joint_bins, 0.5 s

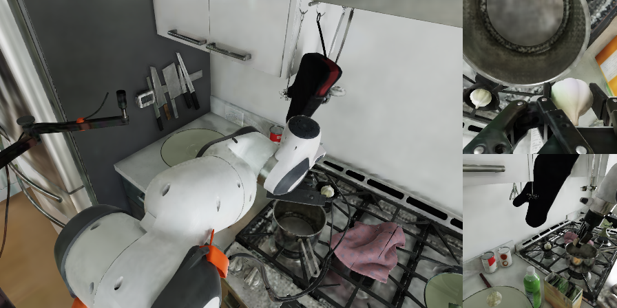R joints 10 -27 0 -144 13 137 -33, 476 108 221, 30 21 -93, -56 83 0, 43. Camera -117 -214 892, 56 53 -63, 70 -72 2

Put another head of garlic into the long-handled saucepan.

121 147 117 126 127 142 113 10
